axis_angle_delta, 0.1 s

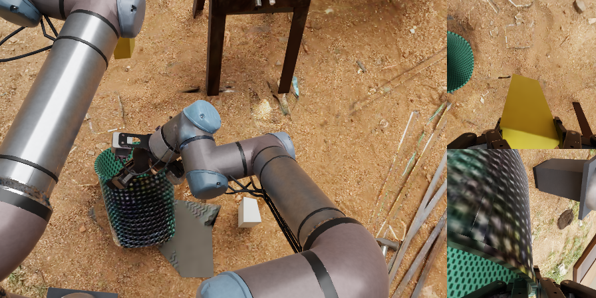R 334 219 301, -38 66 -65, -73 22 65, 11. L 660 231 504, 9 -25 -96, 96 29 2, 60. Camera 152 16 1307, 28 -5 -96, 9 -99 8

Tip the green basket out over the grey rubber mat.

right position: -1.8 -1.7 -0.2; rotation: -0.23 0.94 -0.24 5.8; gripper: 0.0
left position: 0.0 0.0 0.0; rotation: 0.70 0.09 -0.70 0.1; gripper: 2.0
